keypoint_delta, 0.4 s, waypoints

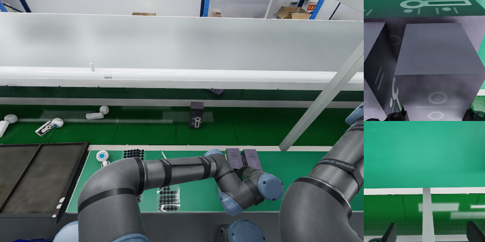R 679 547 371, -1 91 42, -100 0 -1, 88. L 286 776 379, -1 82 58, -100 0 -1, 63. Camera 932, 2 75 67, 100 -2 0

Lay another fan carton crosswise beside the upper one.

R500500500 L500499498489501499509501500
